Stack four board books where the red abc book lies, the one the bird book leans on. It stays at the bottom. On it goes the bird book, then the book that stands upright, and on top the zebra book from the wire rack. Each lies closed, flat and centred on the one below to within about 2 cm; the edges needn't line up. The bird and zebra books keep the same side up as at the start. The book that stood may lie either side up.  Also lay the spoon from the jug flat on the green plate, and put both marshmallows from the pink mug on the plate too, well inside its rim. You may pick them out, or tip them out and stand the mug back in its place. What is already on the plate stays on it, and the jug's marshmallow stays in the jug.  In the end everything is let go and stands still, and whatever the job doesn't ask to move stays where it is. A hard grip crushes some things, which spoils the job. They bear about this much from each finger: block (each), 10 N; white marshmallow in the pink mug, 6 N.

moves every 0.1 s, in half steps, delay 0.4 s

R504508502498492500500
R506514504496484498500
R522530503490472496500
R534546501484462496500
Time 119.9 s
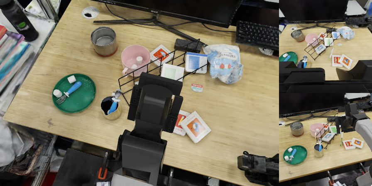C565 R512635294515569571597505475074

R550566499480452494500
R554578499476444495500
R532562499482452498500
R530560497482450498494
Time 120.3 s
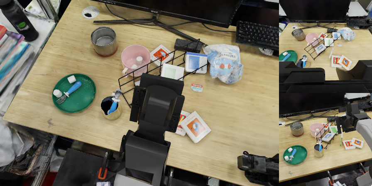C565 R515635294513569571598502480074

R532558493480448497494
R526552491482458500500
R534564483478456501500
R535570479476450501500
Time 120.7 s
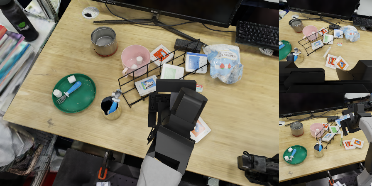C565 R526643293503574567600498498071

R524558481478460503500
R531566479476458503500
R531568475476452503500
R523556479480462505500
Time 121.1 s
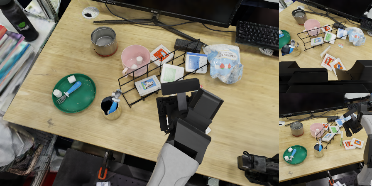C565 R534648293494578562598494518068

R531564473478460505494
R531568469474456505494
R525556477478462505500
R531566473476460505500
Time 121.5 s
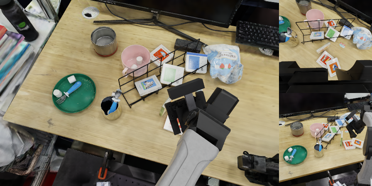C565 R543654293486583554593492536068

R531570467474454505500
R547574469472448503495
R555582463470446503495
R555584459468444501500
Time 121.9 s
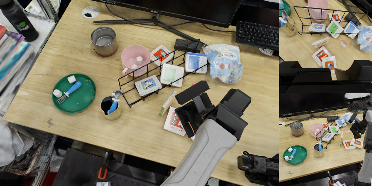C565 R551660292480587545585492551062

R553580455466444501500
R529562459472458503500
R525556461474462503500
R521552463476466503500
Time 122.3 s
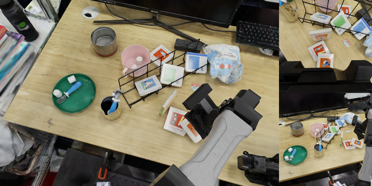C565 R562668292474590534571494570056

R523550467478472503500
R519558468482478504500
R513558468482486506500
R509556474484488506500
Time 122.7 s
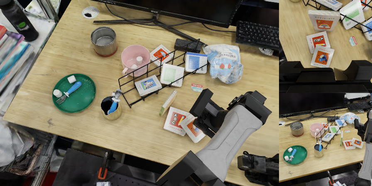C565 R571674292472594522555497583057

R507550476486492506500
R499548476488496506500
R497548476488498508500
R495552476488500508500
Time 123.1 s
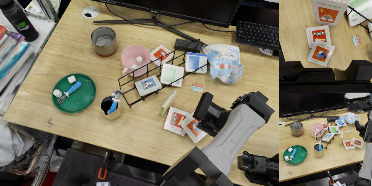C565 R576678292474595517547497588057

R495554478490500508500
R491556474488500508500
R489554474488500510500
R491548476488500508500
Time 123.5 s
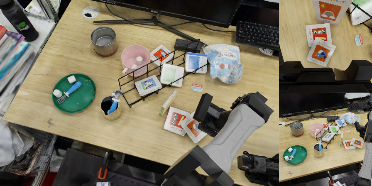C565 R576679292474595516545498589057

R495540478490500508500
R495540478490500508500
R493540476490500508500
R493540476490500508500
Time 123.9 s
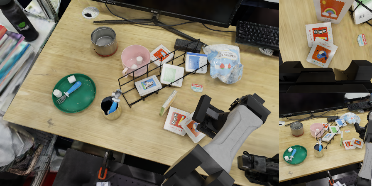C565 R576682291473595515545499589057

R493540476490500508500
R495534480490500506500
R498526486492500504500
R498516492
R498506496
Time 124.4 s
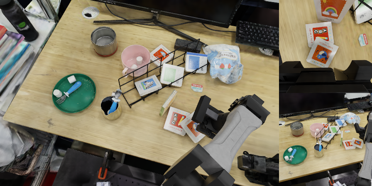C565 R575683291472595514545500589057

hold
hold
hold
hold
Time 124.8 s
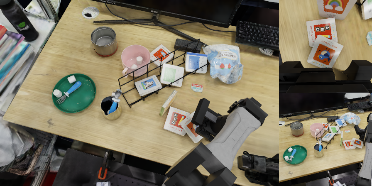C565 R575687289470595511545504589057

R496494504502502500500
R492490508504502498500
R482488512
R470488515
R460486517
R451484521
R453484521
R447484523502502506500
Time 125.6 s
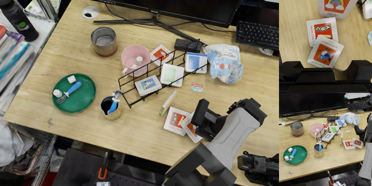C565 R575687288471595511545504589057

R445482523502504508500
R443482523504504510500
R443482523504502510500
R441478523504502512500
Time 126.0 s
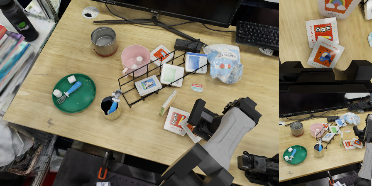C565 R574687289475596510545502589057

R441476521504502512500
R446476519506502512500
R450476519506500512500
R454474519506498512500
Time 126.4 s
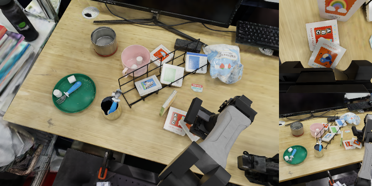C565 R571687289475597509546503589057

R458474519506500510500
R458474517506500510500
R460474517506500510500
R462474517506500510500
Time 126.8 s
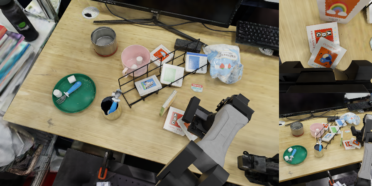C565 R570687290475596508546504589057

R462474515506500510500
R466476513506500508500
R480476507506500504500
R494480502
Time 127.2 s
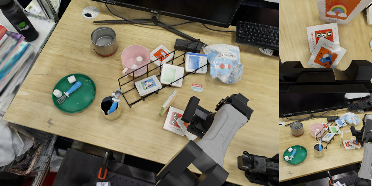C565 R569687290474596508546504589057

R504488498
R508498496
R510504496
R510504496
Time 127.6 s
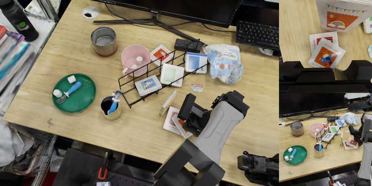C565 R563685292470595510545505589057

R508504496
R508504498
R506504498
R506502500
R506502500
R506502498
R504502498
R504502498
R504502498
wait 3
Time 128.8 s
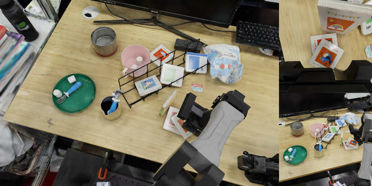C565 R563684292470595511545504589057

R500498502
R498496504502502500500
R492496508
R486494510
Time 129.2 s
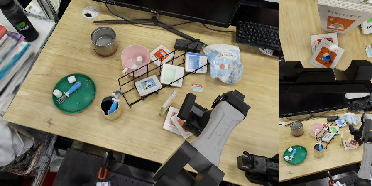C565 R563684292470595511545504589057

R480494509
R476494511
R474490515
R474488519506500496500
R476488519506500496500
R480488517
R486492516504500498500
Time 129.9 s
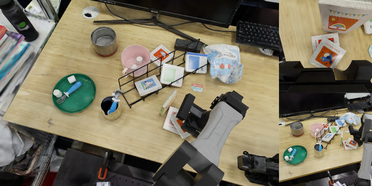C565 R562685291469595509546506589057

R486494514
R488494512
R490494512
R492494514
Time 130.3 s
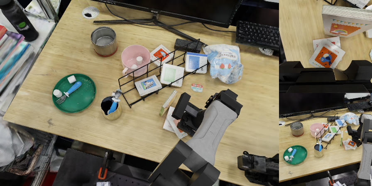C565 R558684292470595509546506589057

R492492514
R492492514
R492492514
R494492512
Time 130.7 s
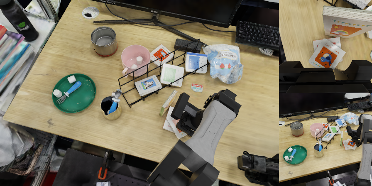C565 R558685292470595509546506589057

R498494510
R502496508
R502496506
R502498504
R502498504
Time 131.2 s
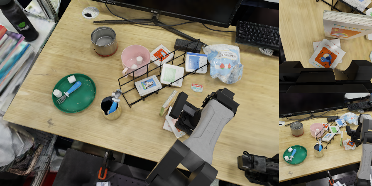C565 R557684293470595509545506589057

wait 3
R504494496498500504500
R508488488496498506500
R518454490498502504500
R522428493500504504500
R512430488504518504496
R494446484508532506500
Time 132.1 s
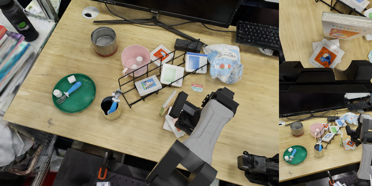C565 R557684294471595510545504589057

R469470477506544510500
R457478479508550512500
R458486489510554510500
R462490495512556508500
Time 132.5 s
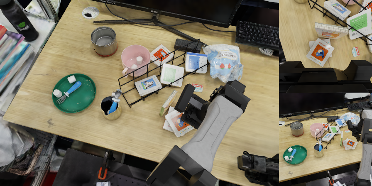C565 R561673297475595518549496587052

R462494501512558508500
R462494505512558506500
R462492509514558506500
R464492509514558506500
